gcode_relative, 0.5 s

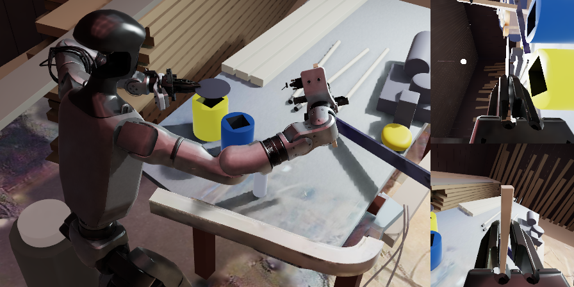R 399 -271 303, 76 65 -2, 62 -72 31, 11. L 316 63 163, 64 -77 1, 0 -1 -100, 2. Camera -428 -830 957, 51 56 -65, 74 -67 0

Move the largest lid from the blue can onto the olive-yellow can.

T1 G91 G1 X0.0 Y0.0 Z0.0 A0.0 B0.0 C0.0 S0.0
T2 G91 G1 X2.6 Y9.1 Z0.2 A0.0 B0.0 C0.0 S0.0
